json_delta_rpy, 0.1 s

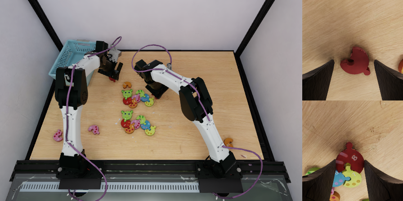R 396 -37 36, 30 -32 -90, -75 -66 -1, 49. L 535 227 20, 44 -22 -87, -45 -89 0, 73. Camera -119 -3 849, 50 0 -86, 0 -100 0

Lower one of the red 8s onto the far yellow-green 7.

{"right": {"position": {"x": -1.3, "y": 0.9, "z": -1.1}, "grip": 0.41}}
